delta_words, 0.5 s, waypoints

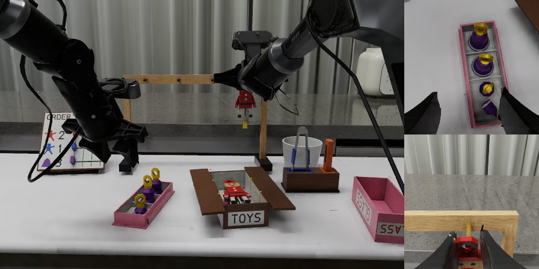R 103 87 871, -1 9 100, 100 -2 1, 19. L -149 208 639, 21 85 49, 92 0 -39, 50. Camera 323, 0 25 97, 100 0 0

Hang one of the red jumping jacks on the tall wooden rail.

R right 1 down 13 away 9 tipnear 1 close 13 L open 1
